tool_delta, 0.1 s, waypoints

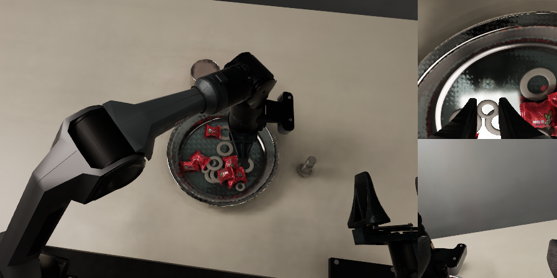R 261 492 160, -7 -4 100, 95 31 8, 100. L 70 704 331, 1 100 0, -7 1 -100, 18. Camera 741, 0 91 42, 100 0 0

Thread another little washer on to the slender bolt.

R500500500500500500500 L496501486500500500494
